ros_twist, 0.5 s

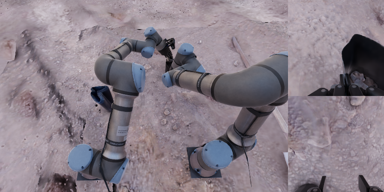R 505 -162 145, 3 16 -99, -23 96 15, 54. L 706 -209 137, -6 -59 -81, -100 8 2, 5. Camera -143 7 1046, 52 1 -86, -2 -100 -2

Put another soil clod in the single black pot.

right_twist: {linear: {x: -0.211, y: 0.006, z: -0.079}, angular: {x: -0.20, y: 0.01, z: 0.10}}
right_gripper: {position: 0.054}
left_twist: {linear: {x: 0.000, y: 0.000, z: 0.000}, angular: {x: 0.00, y: 0.00, z: 0.00}}
left_gripper: {position: 0.000}
